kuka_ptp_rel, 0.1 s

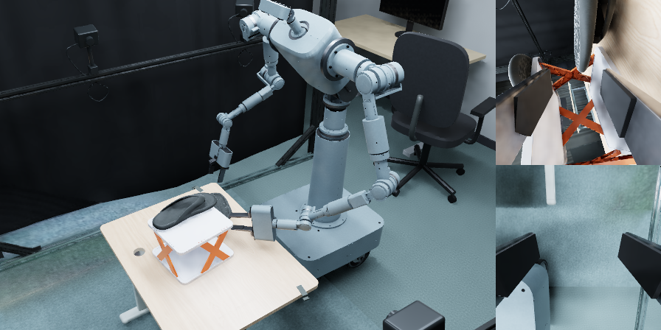R joints 116 -77 -88 -80 17 51 -8, 402 -395 -62, 27 2 -96, 3 -100 -1, 88. L joints -128 -67 155 -71 -30 -32 114, 596 127 94, 64 -75 -18, 0 23 -97, 52. Base. Head 0 70. Camera 1347 1432 1411, -44 -70 -56, -85 53 0

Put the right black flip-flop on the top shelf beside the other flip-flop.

R: GRIP(86.8)
L: PTP_REL {A1 -0.73, A2 -0.06, A3 -0.08, A4 2.08, A5 4.58, A6 -0.82, A7 -4.51}
SET_base({forward 0.2, left -0.2, turn_left -0.06})
